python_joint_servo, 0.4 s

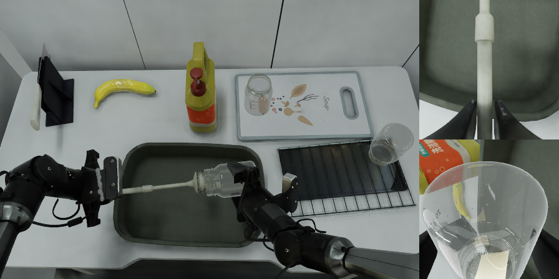R joints 61 93 -35 51 -29 70, 267 -10 137, 71 48 -51, -55 -8 -83, 76. L joints 6 74 -42 -25 55 103, 239 252 138, 20 -32 -93, -98 -14 -16, 15. Camera -5 0 869, 46 6 -89, 3 -100 -5
right.servo_j([1.066, 1.617, -0.605, 0.895, -0.503, 1.219])
right.gripper.move(0.076)
left.servo_j([0.110, 1.294, -0.737, -0.444, 0.960, 1.799])
left.gripper.move(0.015)

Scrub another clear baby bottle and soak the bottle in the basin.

right.gripper.move(0.055)
left.servo_j([0.047, 1.307, -0.751, -0.436, 0.939, 1.734])
left.gripper.move(0.000)
